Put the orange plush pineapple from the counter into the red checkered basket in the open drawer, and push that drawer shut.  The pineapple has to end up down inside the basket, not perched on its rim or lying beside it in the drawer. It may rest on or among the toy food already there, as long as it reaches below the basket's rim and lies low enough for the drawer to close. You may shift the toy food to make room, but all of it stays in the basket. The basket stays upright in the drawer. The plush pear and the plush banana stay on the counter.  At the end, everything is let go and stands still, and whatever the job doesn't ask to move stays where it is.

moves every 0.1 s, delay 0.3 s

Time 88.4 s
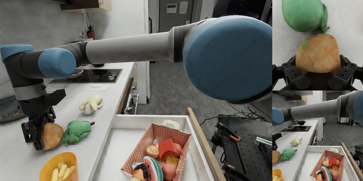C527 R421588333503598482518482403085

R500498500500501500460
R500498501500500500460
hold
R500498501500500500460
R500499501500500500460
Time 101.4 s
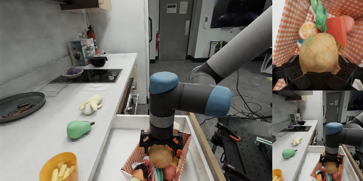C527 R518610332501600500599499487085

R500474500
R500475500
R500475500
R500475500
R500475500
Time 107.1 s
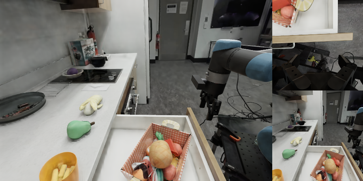C527 R574596371493600501512500599085

R502503498
R501502499
R500502499
hold
hold
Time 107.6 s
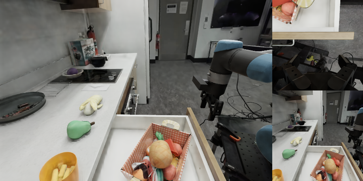C527 R575597371493600501508500600085

R499506500500501500482
R499512500500501500482
R499517500500500500463
R498521500500500500463
R498523500500500500460
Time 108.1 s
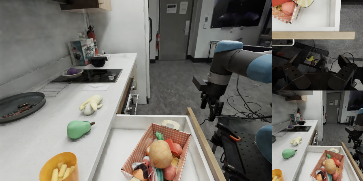C527 R575597371493600501508500600085

R498524500500500500463
R497524500500500500460
R496524500500500500460
R492522500500500500460
R489520501500500501468
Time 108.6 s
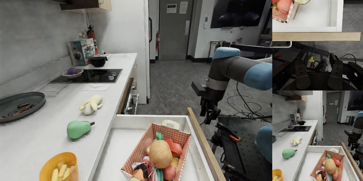C527 R575603371493600501509500600044

R484515501500500502478
R481511501500500502488
R484507501
R482504501500500503500
R480502502500500503500
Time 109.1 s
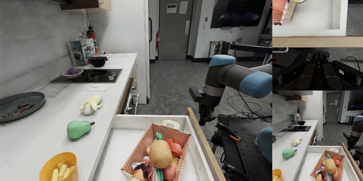C527 R572610371492600501509500600002

R478501503500500504500
R475501504501500505499
R479500504501500504499
R478500504501500505499
R478500504501500505499
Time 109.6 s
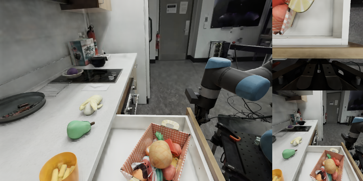C527 R567612371490599500509500600001

R476500504501500506499
R474500504501500506499
R473500504501500506499
R473500504501500506499
R473500504501499506499
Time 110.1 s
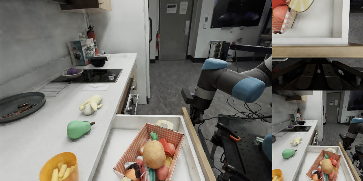C527 R561612372485599501509500600001

R473500504501499506499
R473500504501499506499
R473500504501500506499
R472500504501500506499
R472500504500500506499
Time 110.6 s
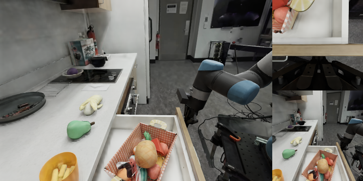C527 R554613372479598502509500600001

R472500504500500506499
R472500504500500506499
R472500504501500506499
R473500504501500506499
R473500504501500507499
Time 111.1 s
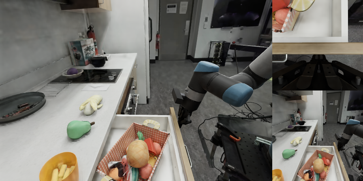C527 R546613373473596502509500600001

R473500504501500507499
R472500504501500507499
R472500504501500506499
R472500503501500506499
R472500503501500506499
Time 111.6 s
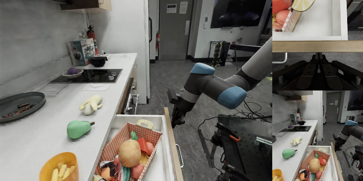C527 R539614374468595503509500600001

R472500503501500506499
R472500503501500506499
R472500503500499506499
R472500503500499506499
R472500503500499506499
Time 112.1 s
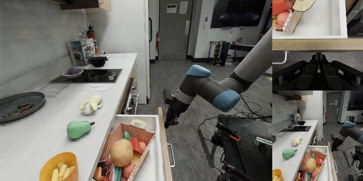C527 R532614374462593503509500600001

R472501503501500506499
R473501503501500506499
R473501503501500506499
R473501504501500506499
R472500504501500507499
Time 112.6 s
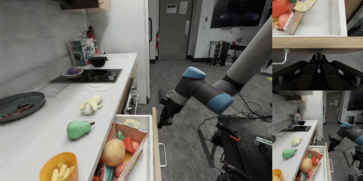C527 R523614375456590504509500600001

R472500504501500507499
R472500503501500507499
R472500503500500506499
R472500503500500506499
R472501503500500506499
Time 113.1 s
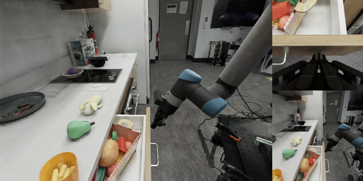C527 R516615376451587504509500600001

R472501503501500506499
R472501503501500506499
R473501503501500506499
R473501503501500506499
R473501503501499506499
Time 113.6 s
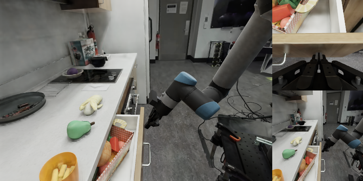C527 R509615376446584505509500600001

R472501503501499506499
R472501503501499506499
R472501503500500506499
R472501503500500506499
R472501503500500506499
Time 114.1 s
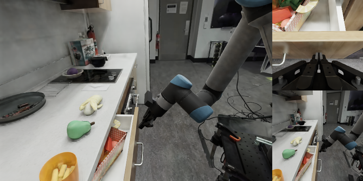C527 R502616377441581505509500600001

R473501502500500506499
R473501502501500506499
R473501502501500506499
R472501502501500506499
R472501502501500506499
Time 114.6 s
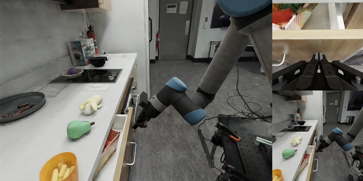C527 R493616378436576505509500600001

R473501502500500506499
R473500502500500505499
R473500502500500503499
R479500502
R479500502
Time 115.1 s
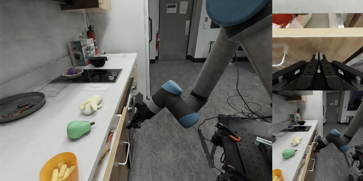C527 R486617379431572506509500600001

R478500502
R482500502
R483500502
R484500501
R485500501
